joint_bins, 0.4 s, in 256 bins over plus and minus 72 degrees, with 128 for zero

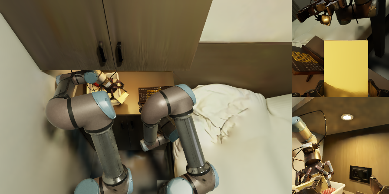R joints -67 -142 -132 103 104 180, 532 -55 183, 79 60 16, 59 -80 6, 88. L joints -72 -121 -87 -92 56 -10, 600 99 109, -23 -65 -72, -66 65 -38, 79. Camera -87 -41 1088, 57 -2 -82, -2 -100 2

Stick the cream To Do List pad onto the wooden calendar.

130 126 129 133 125 131 255 118 106 160 79 126 136 112
